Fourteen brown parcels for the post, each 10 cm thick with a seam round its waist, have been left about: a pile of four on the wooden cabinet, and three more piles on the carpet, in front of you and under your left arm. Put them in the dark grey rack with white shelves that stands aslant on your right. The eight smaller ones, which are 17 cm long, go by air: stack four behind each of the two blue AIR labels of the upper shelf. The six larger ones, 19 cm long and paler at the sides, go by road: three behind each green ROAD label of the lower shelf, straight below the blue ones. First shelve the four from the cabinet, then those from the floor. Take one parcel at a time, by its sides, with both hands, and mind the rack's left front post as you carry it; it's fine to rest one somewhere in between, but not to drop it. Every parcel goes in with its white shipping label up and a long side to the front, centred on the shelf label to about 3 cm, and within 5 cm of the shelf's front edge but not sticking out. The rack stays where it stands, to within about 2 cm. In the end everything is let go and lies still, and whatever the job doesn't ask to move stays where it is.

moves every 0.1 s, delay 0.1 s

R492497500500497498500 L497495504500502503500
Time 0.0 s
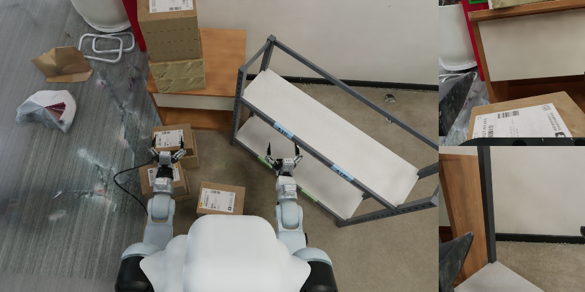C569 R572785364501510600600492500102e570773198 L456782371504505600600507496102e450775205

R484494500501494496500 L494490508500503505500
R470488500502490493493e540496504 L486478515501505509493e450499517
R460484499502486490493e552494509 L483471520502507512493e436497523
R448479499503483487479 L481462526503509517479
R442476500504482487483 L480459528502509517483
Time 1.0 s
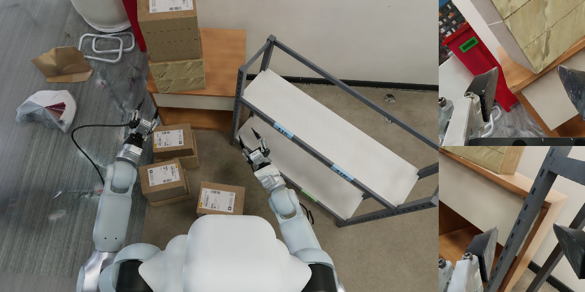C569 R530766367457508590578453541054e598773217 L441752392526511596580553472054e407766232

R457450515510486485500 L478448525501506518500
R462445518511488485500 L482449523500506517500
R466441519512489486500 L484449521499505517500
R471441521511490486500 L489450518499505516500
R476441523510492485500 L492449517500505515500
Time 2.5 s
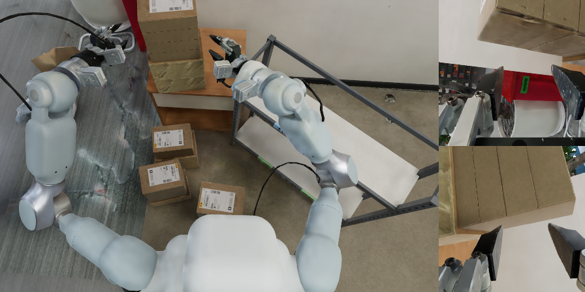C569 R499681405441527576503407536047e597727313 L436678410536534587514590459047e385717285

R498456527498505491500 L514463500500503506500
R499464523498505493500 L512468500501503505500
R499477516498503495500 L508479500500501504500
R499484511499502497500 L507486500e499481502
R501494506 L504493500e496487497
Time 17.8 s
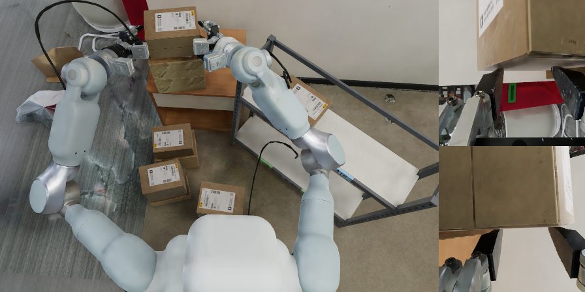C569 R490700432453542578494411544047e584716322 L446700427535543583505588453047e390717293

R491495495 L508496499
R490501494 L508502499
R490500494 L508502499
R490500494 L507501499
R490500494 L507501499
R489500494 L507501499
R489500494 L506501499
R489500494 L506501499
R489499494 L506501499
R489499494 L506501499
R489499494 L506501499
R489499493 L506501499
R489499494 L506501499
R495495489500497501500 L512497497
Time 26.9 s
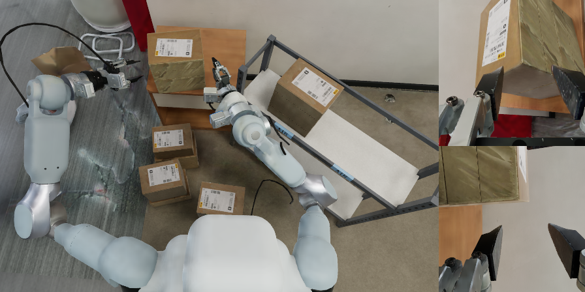C569 R501715408466519592496402519047e589755299 L441715402567547558506574433047e381720277

hold
hold
hold
R499505507 L499504506
R499509513 L498508513
R497515523 L499514523
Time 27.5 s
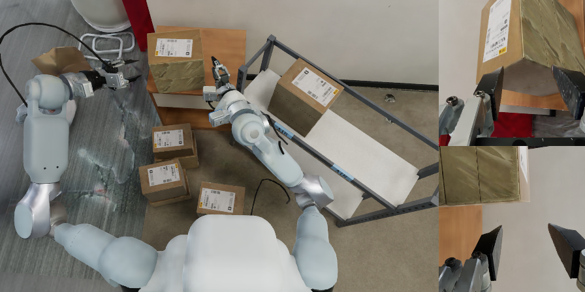C569 R501716410466520592496402519047e586756299 L440716403567547558506574433047e382720278

R496518530 L497518529
R495521532 L498519531
R495519531 L498518531
R492516525 L501514526
R491513520 L503512522
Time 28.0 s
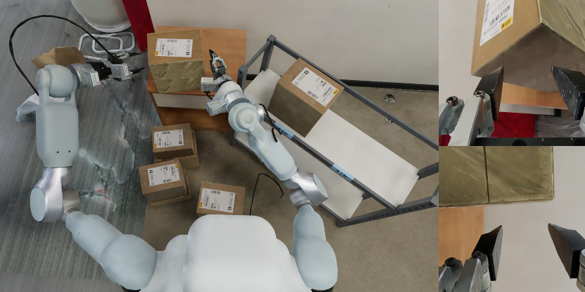C569 R499725424466520592496402519047e582756300 L440725417567547558506574433047e388723289

R489508512 L507507515
R488505507e498492508 L510504510
R487501503e500491508 L511501506
R489500500 L512500504
R489499499 L512499502
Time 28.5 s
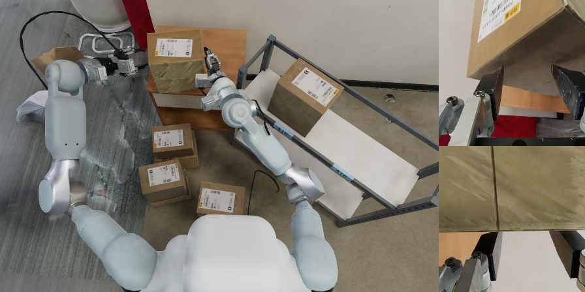C569 R494728429466520592496402520047e579754304 L443728423566547558507574433047e392724294

R489497499 L513498501e499498500
R491492498 L512493500e499495501
R490486496e502489508 L510487498
R490478495e503486511 L509479498
R491473495 L510476499
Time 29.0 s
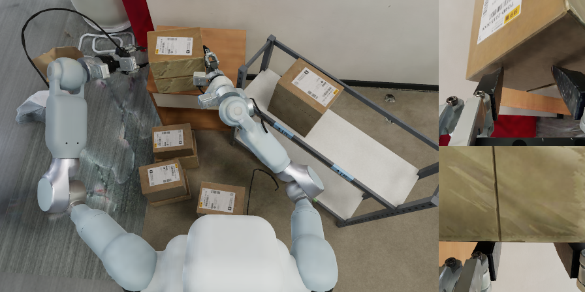C569 R493726430468521592496402521047e578752306 L444725424565548559507573432047e392722294

R491481495 L510484499
R491490496 L510493500
R491496496 L510498499
R491496495 L510498499
R491496495 L510497499
R491496496 L510497499
R491496496 L509498499
R491496496 L509498499
R492496496 L509498499
R491496496 L509498499
R491496496 L509498499
R492496496 L509498499
R492496496 L509498499
R491496496 L509498499
R491496496 L509498499
R492496496 L509498499
R494495487501497501500 L511497493501503500500
R496493478501496501500 L513495486501504500500
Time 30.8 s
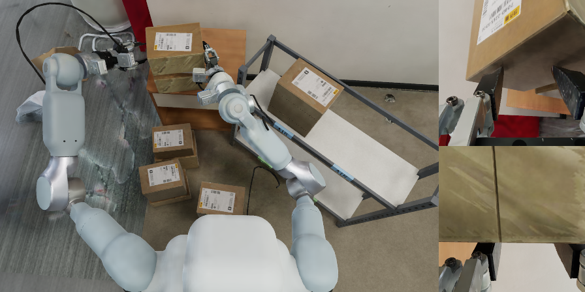C569 R493721430468520592496402520047e580749307 L444721424566548559507574433047e392720295

R499491461501493503500 L516493474501507500500
R502488449500491504500 L518490466500509500500
R505488437501489504500 L522491458501511501500
R508487430502488504500 L524492454501512501500
R511497428501490504500 L528501452501513501500
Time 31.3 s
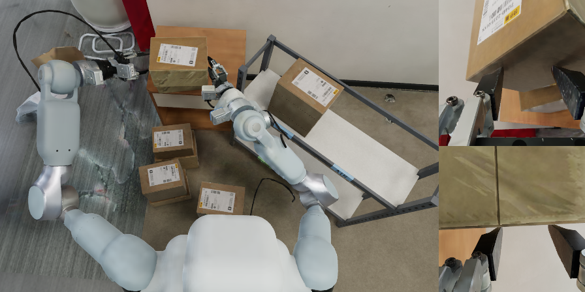C569 R498719409457519588499402521047e592755296 L449718408572548550498574432047e387720288

R513501429502491504500e527526449 L531506454501513501500e486496477
R515514432502493504500e526528438 L534519457500513501500e488497478
R518523436501495504500 L537528460500513502500
R520533442500497503500 L540539464500512502500
R522537447501499502500 L542541466501511502500
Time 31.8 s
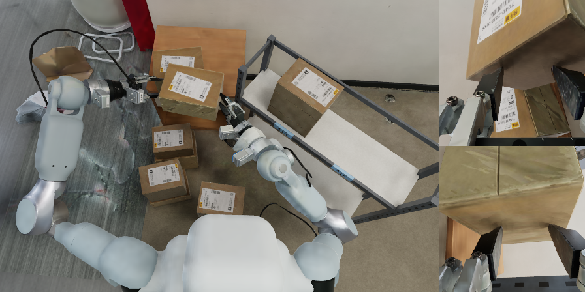C569 R509727377448514584503402519047e608765267 L462726388579549536484574435047e382720278

R525544453500501501500 L545547468500510502500
R527546458500502501500e527487419 L547549470500509502500
R530548463500503500500e523479424 L549551472500507502500
R533550467499504500500 L551551473500506502500
R536550472499505500500 L553550475501505502500
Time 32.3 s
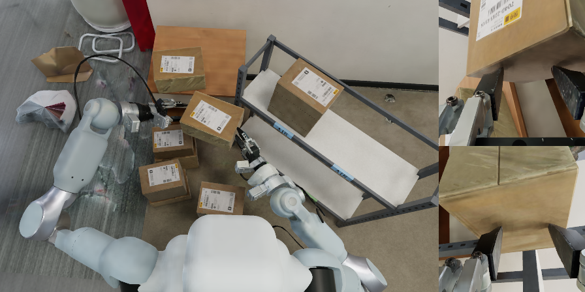C569 R524750357453512587506402517047e622760228 L481750376580553528473574438047e382727274

R539552477499506499500 L555550477501504502500
R541553482499507499500 L556550479500504503500
R541552485499508499500 L556549481500503503500
R542551489499509498500 L557548486501502502500e526535511
R543550492499509498500 L557548488501502502500e531537512
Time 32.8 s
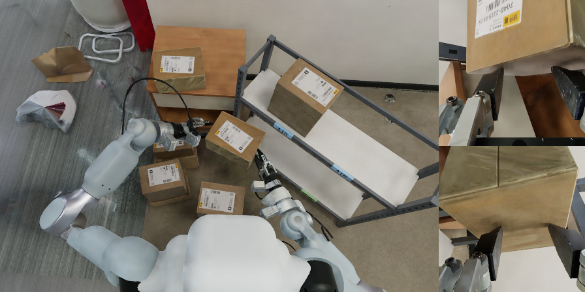C569 R546775347466513593508402517047e626748206 L504776371576557529467574441047e390739277

R544549497499509498500 L557547493501502502500
R543549501499510499500 L556548497501502503500
R541548507500511499500e480518493 L554548504501501503500
R539547510500511499500 L553548508501501503500
R537544517500511498500 L551547515501500504500
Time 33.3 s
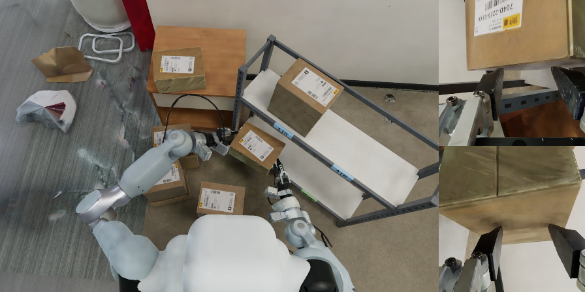C569 R569801346486516598509402517047e619751200 L529801373572561533462574444047e409754285

R536544521499511498500 L549547519502500504500
R533542525500511499500 L546546522502500504500
R531542526500511499500 L544546523502500504500
R525535524500509499500 L538539522502500504500
R520530522500508499500 L532534518501500504500
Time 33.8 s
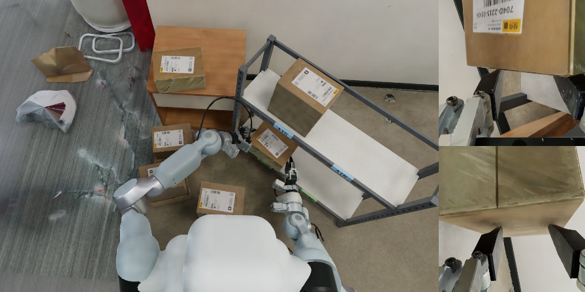C569 R589824356507518598511402517047e607765207 L551823387566565538458574447047e433762296

R512520517500505499500 L523524512501500503500
R507513513500503499500 L518517507
R501509507 L512513501
R497508504 L508512497
R494508502 L506511495
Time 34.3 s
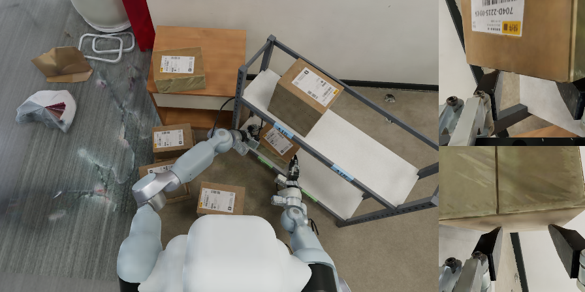C569 R596834362516519597511402517047e601771214 L558833393563566540456573448047e446762300

R495506503 L506509495
R496502502 L505506495e500496504
R496500501 L504504495e498495505
R499499498 L500503498
R503500495 L496502501
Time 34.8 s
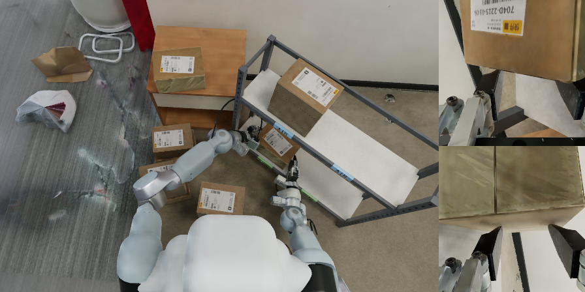C569 R596837362516518597511402516047e600772215 L558836393564566540457574448047e447761301

R507499493 L492502504
R510499492 L488502507
R508499495 L489502507
R504500498 L493502505
R502499500 L497500503
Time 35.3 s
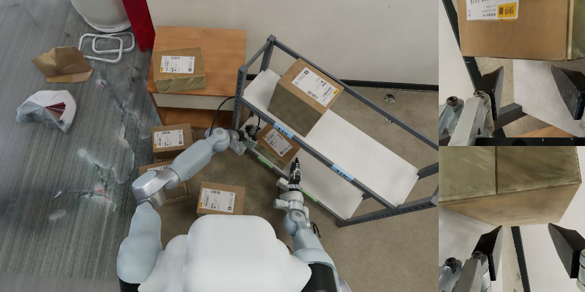C569 R598837359515518597511402516047e602770213 L556836394564566539456573448047e446760302

R502499500 L497500503
R502499500 L497500503
R502500500 L497500503
R502500500 L498500502
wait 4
R501493498 L495496497
R500485496501499499500 L491491493501499501500
R498471495501497499500 L487483484
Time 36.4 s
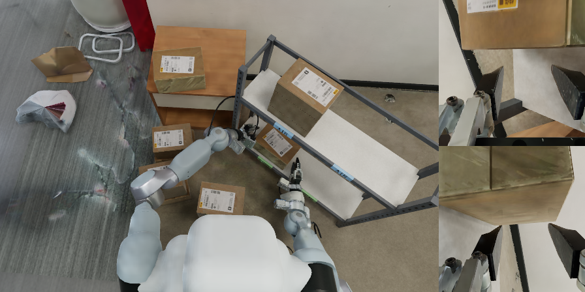C569 R599835358515517597510402516047e604769212 L553835395563566540456573448047e443760301

R496461494501495498500 L487476476500499500500
R490448495502493498500 L482466471500497500500
R483442495502492498500 L482459465500497500500
R472438499502491498500 L482454463500497499500
R463438503501491498500 L481452465500495498500
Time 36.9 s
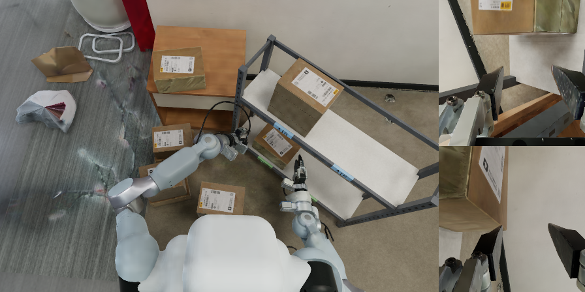C569 R595813356505516599504401516047e614759205 L540822384558568544457572445047e425759294

R454444508501490499500 L479453472501493498500
R448449510501489499500 L479455477501492498500
R443456512500489499500 L478457484501491497500
R440459513500489500500 L476459490501490496500
R439462514500490501500 L472461497501489496500
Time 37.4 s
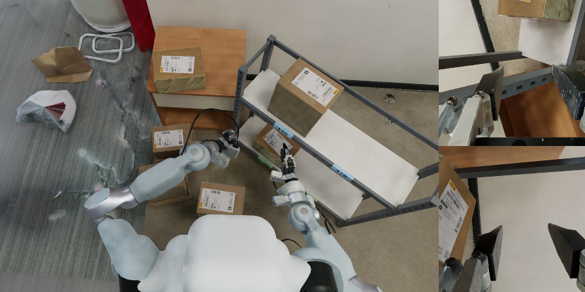C569 R571789361488517598498402517047e622754210 L526800375552566554469573440047e410755286

R439464514499490501500 L469462502501489496500
R438465514499491501500 L464462507501489497500
R439465514500491501500e480527533 L459462510502488497500e489499483
R439467516500492502500e474529536 L455461513503489496500e489501480
R440468518499493501500 L452464513502490496500
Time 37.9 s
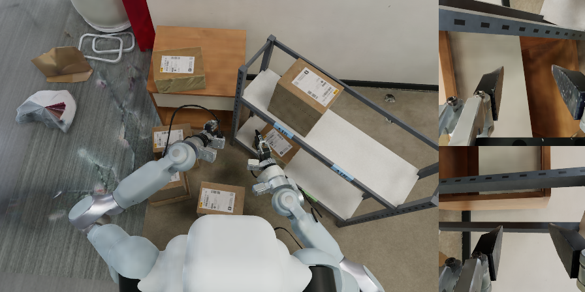C569 R541774369472520594495402520047e617763226 L506780380542562566487576437047e401752279

R445470521499494501500 L446465516503490497500
R449470523500495501500 L446466516504492498500
R457474527e462518547 L445470516504493499500e486493480
R461474530499498500500e459514547 L444470516504493500500e489495480
R467476533497499500500 L443473516504493500500
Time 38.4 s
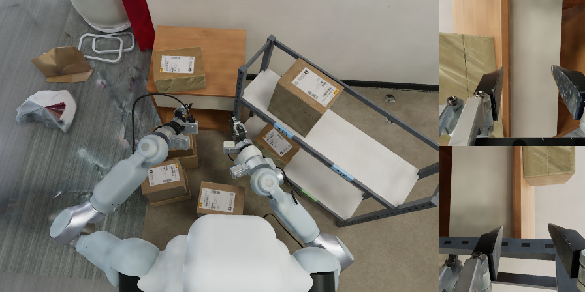C569 R516760381465522591494402521047e602774250 L478763389534556576500580441047e391746270

R472474536498500500500 L441474518505493501500
R478476536498502500500 L443477517504493502500
R482478536497502500500 L445479516504494503500
R486481531497502500500 L454482515504495502500
R490484526497502500500 L462487512503496502500e498498495
